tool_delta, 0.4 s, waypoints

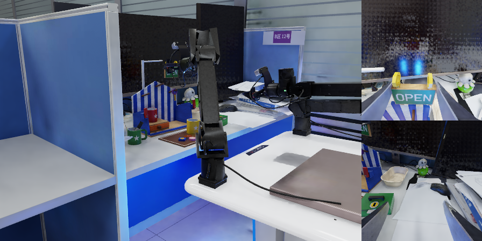R 316 210 1365, -69 13 71, 69 -16 70, 88. L -40 104 1375, -61 15 78, 79 2 62, 71. Camera 365, 0 25 97, 100 0 0

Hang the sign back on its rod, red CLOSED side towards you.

R547422529552502495500 L500486437447504507487
